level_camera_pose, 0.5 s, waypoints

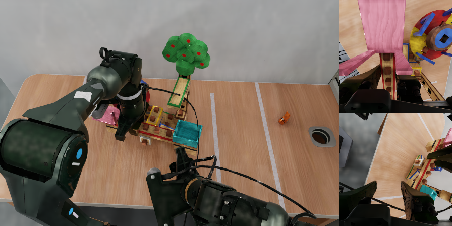R 27 615 240, -19 86 48, -26 -51 82, 57. L -89 605 391, 2 100 -1, 31 0 95, 31. Camera 712, 0 81 58, 100 0 0
R507654310481586548474449582057 L478651348502600499531500595031

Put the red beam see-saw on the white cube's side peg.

R507654310481586548474449582058 L478652348502600499531500595000
